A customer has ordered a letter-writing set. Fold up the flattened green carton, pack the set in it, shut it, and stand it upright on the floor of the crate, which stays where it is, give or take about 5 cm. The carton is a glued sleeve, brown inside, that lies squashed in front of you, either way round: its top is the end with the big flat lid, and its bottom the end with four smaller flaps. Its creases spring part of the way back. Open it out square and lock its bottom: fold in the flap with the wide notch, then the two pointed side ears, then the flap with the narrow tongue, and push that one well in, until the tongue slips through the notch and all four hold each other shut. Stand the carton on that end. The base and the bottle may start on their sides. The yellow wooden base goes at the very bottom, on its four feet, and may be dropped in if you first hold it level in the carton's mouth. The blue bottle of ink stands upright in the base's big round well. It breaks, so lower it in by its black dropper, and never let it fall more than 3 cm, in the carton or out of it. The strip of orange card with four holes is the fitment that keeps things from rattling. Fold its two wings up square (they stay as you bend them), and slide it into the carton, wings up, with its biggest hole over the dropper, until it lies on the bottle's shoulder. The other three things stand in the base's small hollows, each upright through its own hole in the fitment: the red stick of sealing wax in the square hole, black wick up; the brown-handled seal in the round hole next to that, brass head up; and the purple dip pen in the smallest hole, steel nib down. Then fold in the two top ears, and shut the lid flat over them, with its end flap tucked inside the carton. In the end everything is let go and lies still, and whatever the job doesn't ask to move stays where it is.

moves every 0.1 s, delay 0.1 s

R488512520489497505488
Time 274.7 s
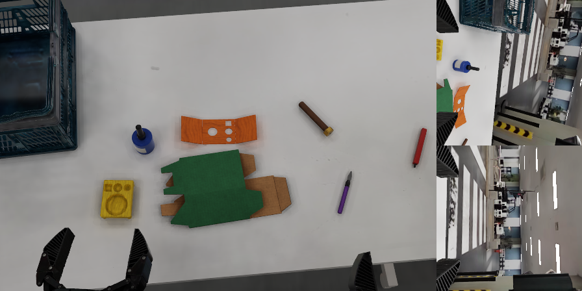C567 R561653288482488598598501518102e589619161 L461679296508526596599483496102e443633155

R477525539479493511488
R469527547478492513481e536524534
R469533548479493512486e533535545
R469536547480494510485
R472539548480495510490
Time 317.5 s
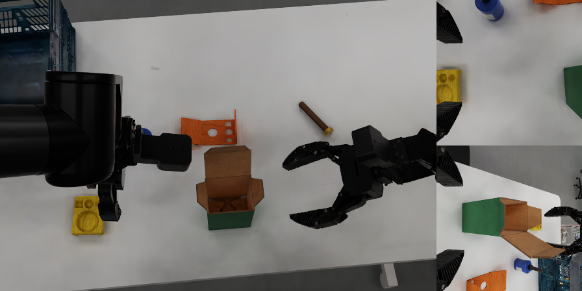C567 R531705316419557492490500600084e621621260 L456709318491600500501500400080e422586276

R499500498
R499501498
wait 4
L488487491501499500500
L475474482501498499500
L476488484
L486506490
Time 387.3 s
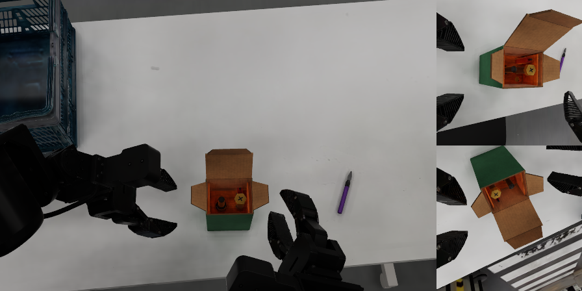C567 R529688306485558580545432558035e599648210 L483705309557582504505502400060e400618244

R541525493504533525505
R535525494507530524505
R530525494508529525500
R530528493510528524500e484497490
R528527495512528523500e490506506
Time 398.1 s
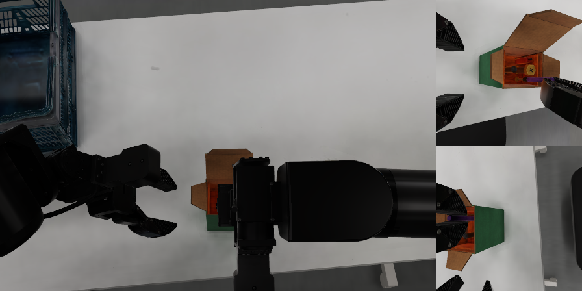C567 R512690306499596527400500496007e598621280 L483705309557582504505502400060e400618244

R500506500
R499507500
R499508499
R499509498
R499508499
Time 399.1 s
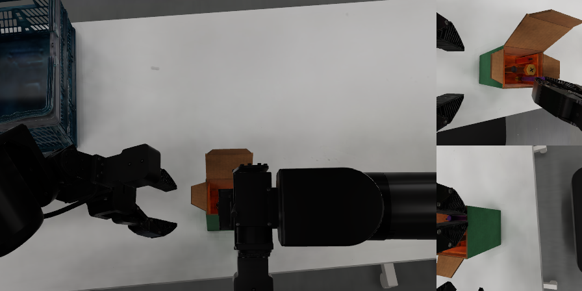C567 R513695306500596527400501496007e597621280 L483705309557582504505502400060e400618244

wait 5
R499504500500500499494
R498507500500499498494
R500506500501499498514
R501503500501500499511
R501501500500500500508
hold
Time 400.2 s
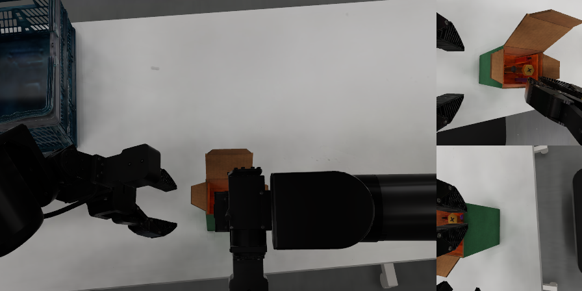C567 R512697306501596528400502496015e596621281 L483705309557582504505502400060e400618244

hold
R502500501
hold
R501496501
R501491500
R500474501
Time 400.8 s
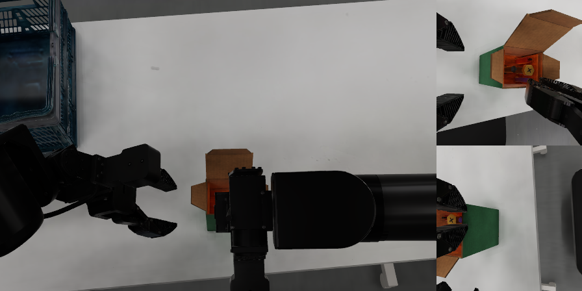C567 R512696305501596527400502495016e596621281 L483705309557582504505502400060e400618244

R499460502
R497471504
R498489504
hold
hold
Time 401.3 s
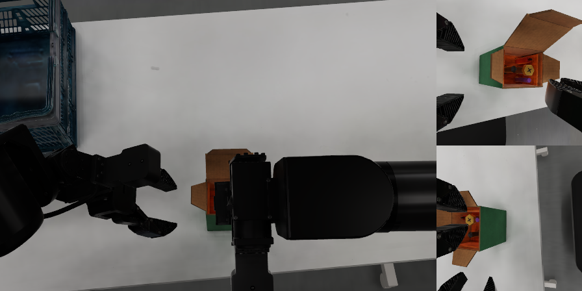C567 R512686305501596527400502495016e597618282 L483705309557582504505502400060e400618243

hold
hold
R498503491516500501540 L506505502501500485520
R495507481532500502540 L512510504503500470520
R490527466533498502540 L513524504500499468529
R492523476519498502540 L510520503499499480520
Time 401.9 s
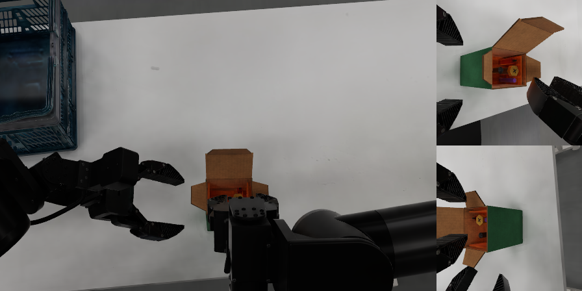C567 R511686305500583555400502498050e596624278 L489706310578562505504503400078e403624241

R493529481522498501540e486536471 L512518506498499483512
R495518492516500501535 L511510507500500484505
R497528489505499499521 L518519503500499493500
R495522506506500501510 L520519504
R498517503503500500500 L528513504
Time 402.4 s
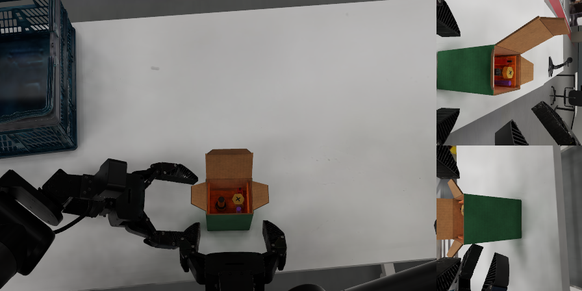C567 R508696302498565576400501497101e591636269 L498714311591541503504500400094e421638245

R500508497e501508489 L526513501
R498501498e502506492 L513509500
R500501498 L503503499
L497501500
Le503502499
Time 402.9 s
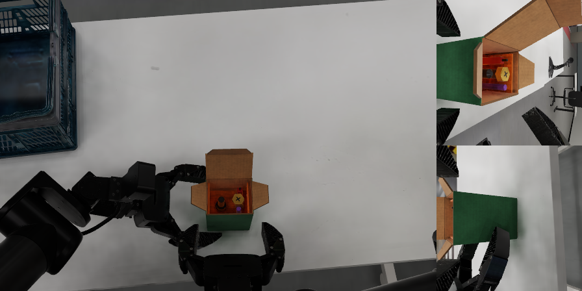C567 R508699302498564577400501497102e591639266 L506717312591540504504500400094e428641247

hold
hold
hold
hold
hold
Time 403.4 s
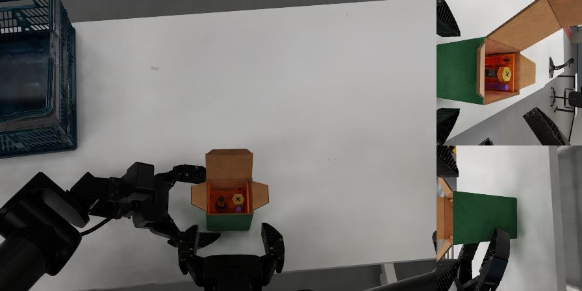C567 R507699302498564577400501497102e591639266 L506717312591541504504500400094e428641247

hold
hold
hold
L501501500500500499460
L501501500500500498460
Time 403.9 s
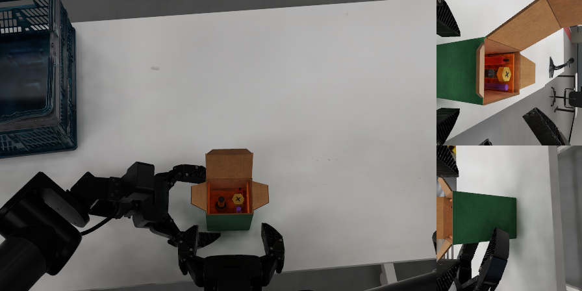C567 R507699301498564577400501497102e591639266 L506717312591540504504500400091e428641247

R499508511 L500502501500500499462
R499515522 L498501501500500500480
R500516527501502500500e498504495 L499501500500500500486
R499513526e496505494 L499501500500500500486
R500505514 L499501500500500500486
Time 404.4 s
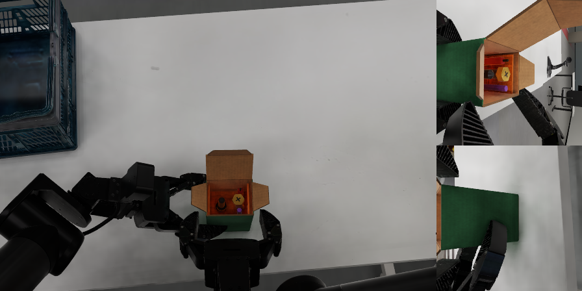C567 R507704308498564577400501497102e591640265 L507717312592539503504500400065e430642247

R500495507499501500500
R499485507495500500500
R500478511493500499500
R498474516491501500500
R497477516489501500500
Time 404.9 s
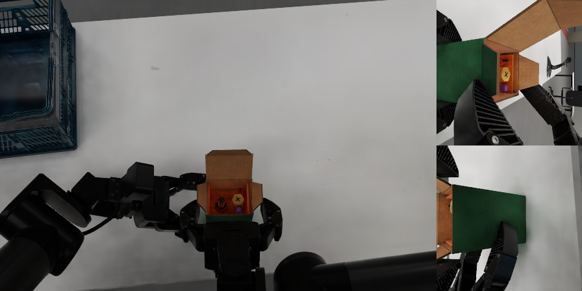C567 R507701313499571570400502497102e592637268 L506717312592539503504500400065e431642247

R499484512495500500493e503492508
R500490506500500501493e503499500
R501497496499500500478
R500495495500500500480
R500494495500500500469
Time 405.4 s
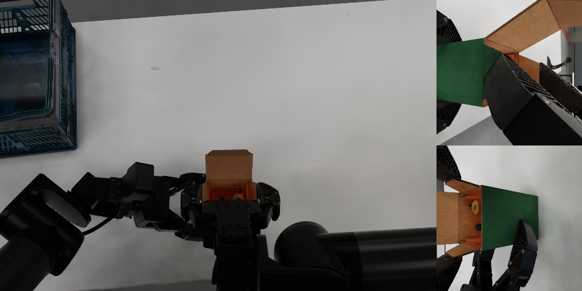C567 R507695316499576565400501497089e593633272 L506717312592539503504500400065e431642247

R501494495500500500477
R501494494500500500470
R501494495500501500479
R500499496500501500472
R500504498500500500481
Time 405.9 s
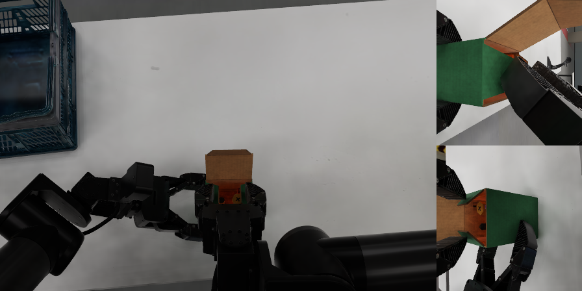C567 R507692313499576566400501498048e593633271 L506717312592539503504500400065e431642247

R500506498499500500480
R500506498499500500488
R500504498500500500492
R500502498
R500488498
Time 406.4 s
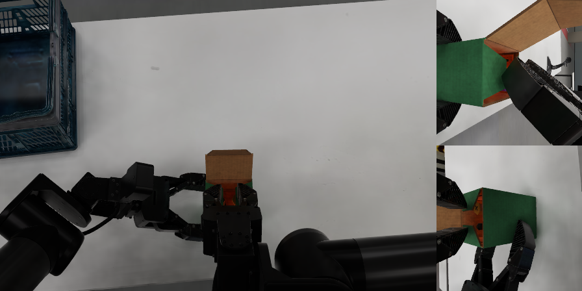C567 R507693313499575566400500498025e593633271 L506717312592539503504500400065e431642247

R500475498
R498464506
R498463511
R498468511
R499473517
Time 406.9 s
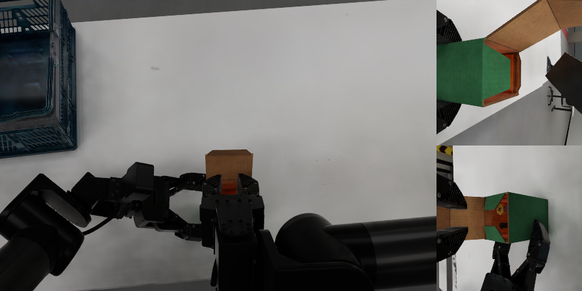C567 R507681314499576565400501497024e594630275 L506717312592539503504500400065e431642247

R499474524
R500477524
R499487528
R499495533
R500496526
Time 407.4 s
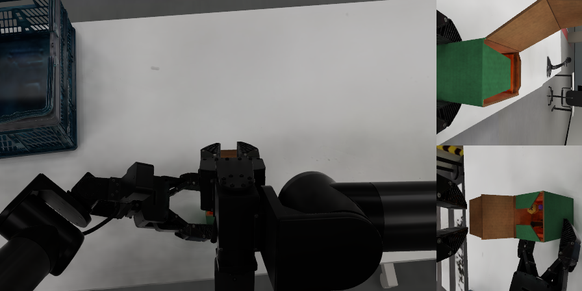C567 R506672325498576565400500497024e593624280 L506717312592539503504500400065e431642247

R499504518
R498514514
R500519506
R500522495
R500517480
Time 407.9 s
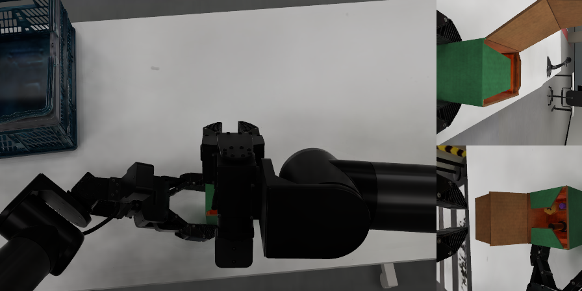C567 R507675333499575566400500498024e593623281 L506717312592539503504500400065e431642247

R501508471
R501503467
R501503466
R501503469
R501503473
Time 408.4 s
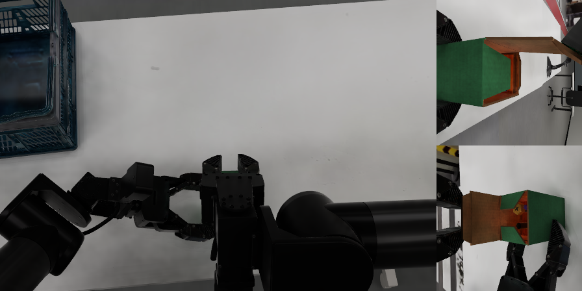C567 R507679319499575566400501498024e594628277 L506717312592539503504500400065e431642247

R501502478
R501502487
R500502489
R501501489
R500502488
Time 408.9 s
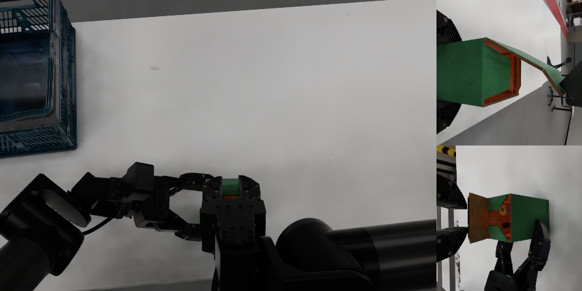C567 R507680311499575566400501498024e594630274 L506717312592539503504500400065e431642247

R500501490
R499501490
R499501490
R499501490
R499501493
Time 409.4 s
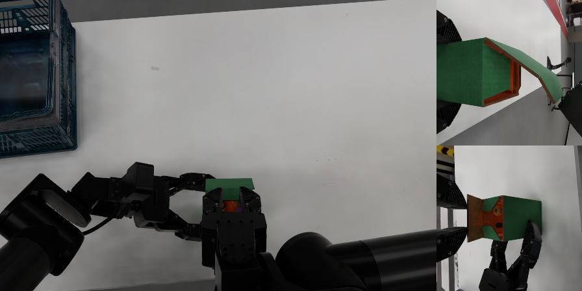C567 R507680307499575566400501498024e594632273 L506717312592539503504500400065e431642247

R499501495
R499501497
R499501498
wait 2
R499507497
R500513495
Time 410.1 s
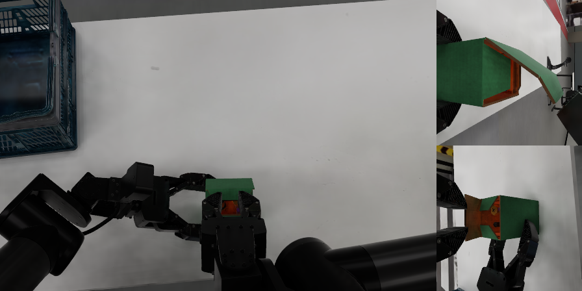C567 R507680306499575566400500498024e594632272 L506717312592539503504500400065e431642247

R500516494
R500515496
R500515497
R500515497
R500516498
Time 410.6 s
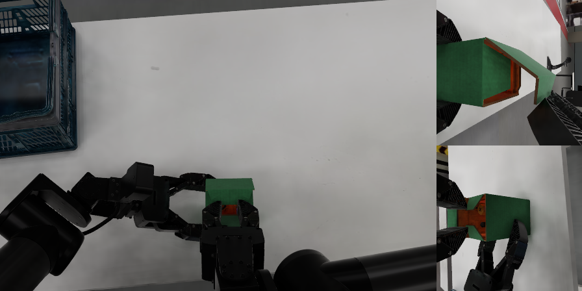C567 R507687304499575566400500498024e594635270 L506717312592539503504500400065e431642247

R500516499
R500510499
R500505499e500505494
R500501500e501504494
hold
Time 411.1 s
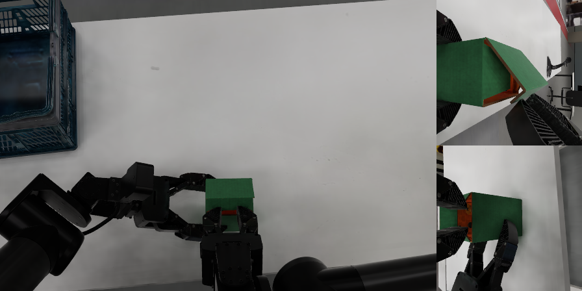C567 R507692303499576565400501497024e593637268 L506717312592539503504500400065e431642247

R500490493
R501482486500499499500
R499482492496487490500
R498486502493476481500
R499484513495471479500
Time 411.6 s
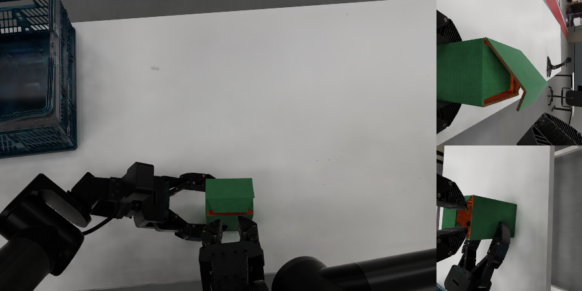C567 R507688298499580560402511484024e592633271 L506717312592539503504500400065e431642247

R498486513495469479500
R499490512494468480500
R499492511494468480500
R500494510494468481500
R499496509493467482500
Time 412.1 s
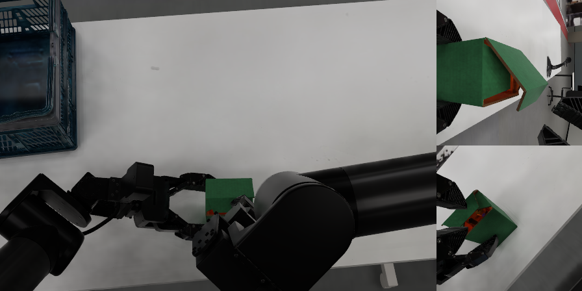C567 R507684301499588547437536431024e585614288 L506717312592539503504500400065e431642247

R500498510493466483500e470462519
R500499510493465484500e468467514
R501504512495472488500
R500509512496478491500
R499507505497489495500
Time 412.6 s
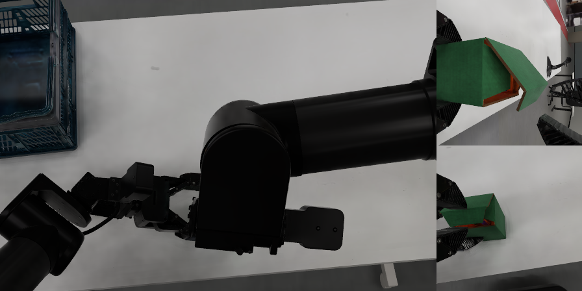C567 R507686304500594534496534406024e572600296 L506717312592539503504500400065e431642247

R498501499e497495501
Re500493502
hold
hold
hold
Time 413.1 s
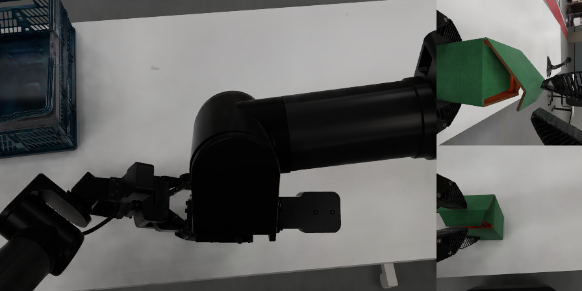C567 R507687305500595532502532405024e569600296 L506717312592539503504500400065e431642247

hold
R499504501
R499509503
R500507501
R500506500504500501500e499487503
R500506501508500501500e497484504
R504507502508499499500
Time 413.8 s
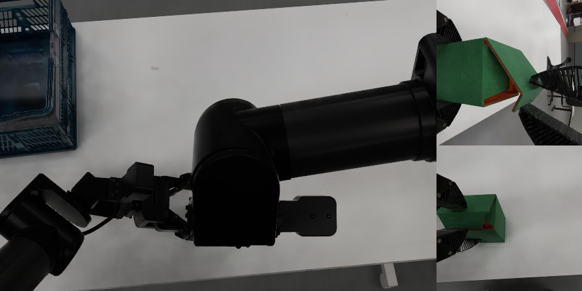C567 R506690306499593536502536407024e569600296 L506717312592539503504500400065e431642247

R503508502507499499500
R501508501508500500500
R501509499508500500500
R502507498505500500500
R502504498
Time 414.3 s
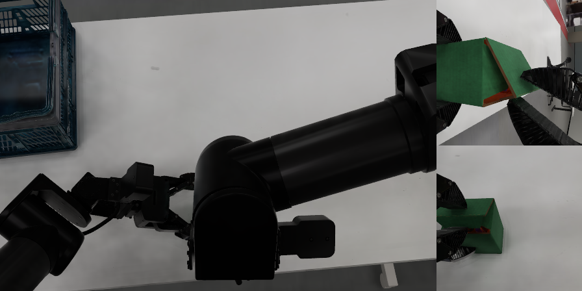C567 R506693307499587549502549413024e567601296 L506717312592539503504500400065e431642247

R501502499
R501502499
R501502499
R501501499
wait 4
R500501501
hold
R500502501
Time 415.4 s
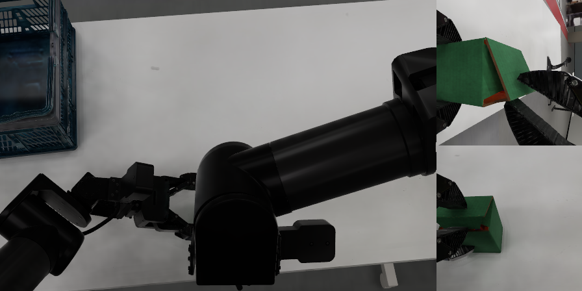C567 R507694307499587550502550413024e567602295 L506717312592539503504500400065e431642247

R500504501
R500504501
R500504500
R500504500
R500504500
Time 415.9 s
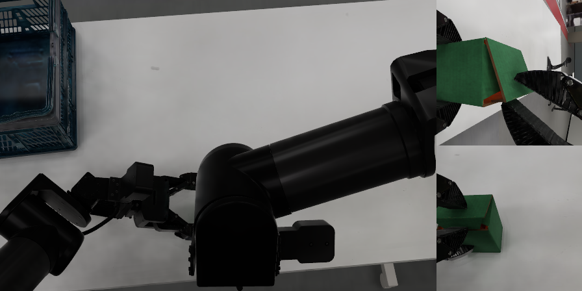C567 R507694307499587550503550414025e567602295 L506717312592539503504500400065e431642247

R501504500
R501503500
R501503499
R501503499
R501503500
R501503499
R501503499
R501503500
R501503499
R501503499
R501503499
R501500500
R501497501
R501497501
R500497503
R500498503
